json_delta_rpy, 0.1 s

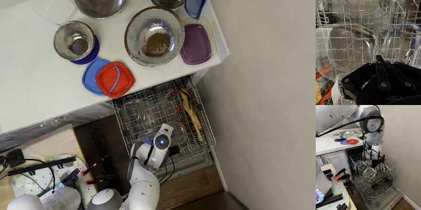R 567 73 -298, 1 0 -100, -100 7 -1, 0. Camera 570 145 979, 5 10 -99, 91 -41 0

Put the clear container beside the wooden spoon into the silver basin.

{"arm": {"position": {"x": 0.7, "y": -0.2, "z": 3.3}, "rotation": {"roll": 0.0, "pitch": 0.1, "yaw": 0.1}}}
